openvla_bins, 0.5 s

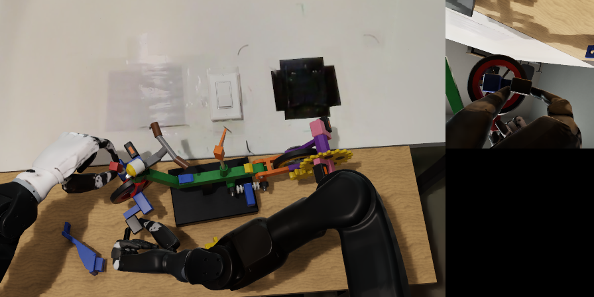R -161 142 1018, -43 -63 65, -80 60 6, 21, tips 15 89 169, 14 129 188, 6 91 124, -8 97 116, -31 110 118. L -187 33 975, 68 26 69, 16 -97 20, 14, tips -11 101 162, -12 141 168, -3 110 116, 11 112 111, 35 114 109. Camera 1118, 0 -35 -94

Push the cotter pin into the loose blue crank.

128 128 128 128 128 128 0 128 128 128 128 128 128 128 128 128 128 128 128 128 128 128 127 129 132 126 125 129 0 128 128 128 128 128 128 128 128 128 128 128 128 128 128 128
